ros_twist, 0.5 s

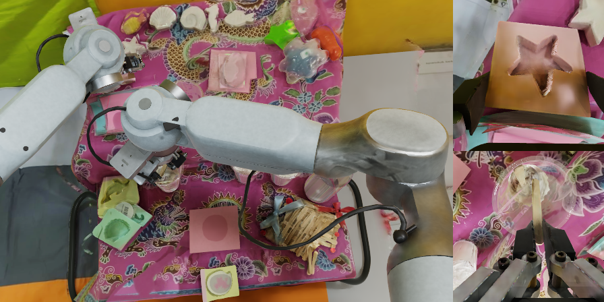R 491 78 133, 16 4 -99, 70 70 14, 8. L 703 188 141, 42 9 -91, 30 -95 4, 84. Camera 129 -19 1054, 38 -3 -93, -8 -100 0

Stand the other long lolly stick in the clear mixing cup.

right_twist: {linear: {x: 0.000, y: 0.001, z: -0.047}, angular: {x: 0.00, y: 0.00, z: 0.00}}
right_gripper: {position: 0.000}
left_twist: {linear: {x: -0.004, y: -0.002, z: -0.023}, angular: {x: 0.00, y: 0.00, z: 0.00}}
left_gripper: {position: 0.077}
